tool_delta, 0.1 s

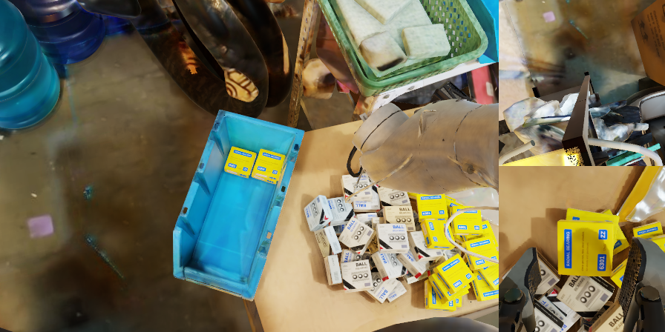R 293 927 357, 40 88 26, 65 -7 -76, 61. L -375 542 183, -1 83 56, 100 3 -3, 121. Camera 1016, 0 94 35, 100 0 0

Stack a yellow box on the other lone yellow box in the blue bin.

R494501516499500500501
